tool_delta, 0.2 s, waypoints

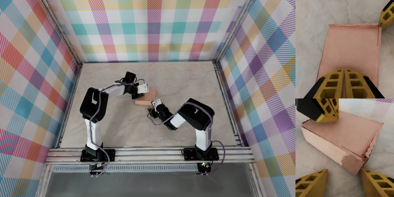R 28 946 484, -43 50 75, 87 -1 50, 51. L -45 909 567, 58 78 23, 8 23 -97, 0. Camera 963, -1 86 50, 100 1 0

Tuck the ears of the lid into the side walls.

R500496501500499500500 L500500500
